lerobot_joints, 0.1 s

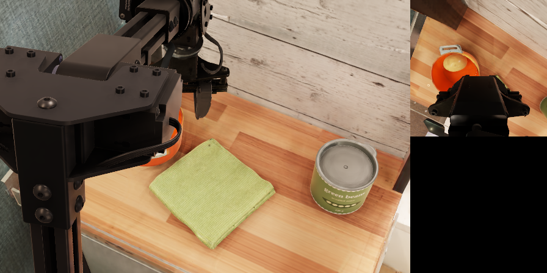R joints 17 23 6 3 63 -16, 341 108 67, -2 4 -100, 53 -85 -4, 29. Camera -21 -115 595, 52 28 -81, 47 -88 0
{"j1.pos": 17.2, "j2.pos": 22.7, "j3.pos": 6.1, "j4.pos": 3.3, "j5.pos": 63.0, "j6.pos": -16.5, "grip.pos": 57}

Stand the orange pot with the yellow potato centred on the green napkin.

{"j1.pos": 17.2, "j2.pos": 22.9, "j3.pos": 8.1, "j4.pos": 3.7, "j5.pos": 60.1, "j6.pos": -16.5, "grip.pos": 60}
